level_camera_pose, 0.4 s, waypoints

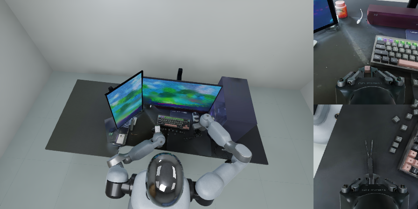R 380 1392 577, -12 99 -3, -24 0 97, 10. L 31 1394 671, -5 71 71, 100 0 8, 16. Camera 1426, 2 83 55, 100 -3 0
R595848394488599497476500597010 L508849418495571571600500508016

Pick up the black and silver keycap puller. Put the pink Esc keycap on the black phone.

R595848394488599497476500597000 L498846415499570571600499503001
